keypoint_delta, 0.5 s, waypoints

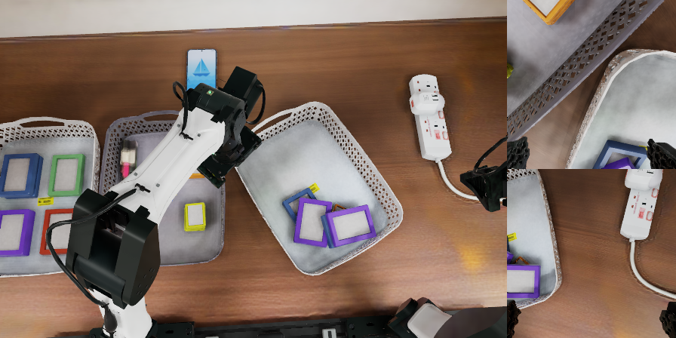R 391 644 241, -25 82 52, 95 11 28, 88. L -49 780 313, 4 100 5, 68 -7 73, 73. Camera 905, 0 93 36, 100 1 0

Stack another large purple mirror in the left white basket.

R500500500500500500500500501 L569494451542498435475498590
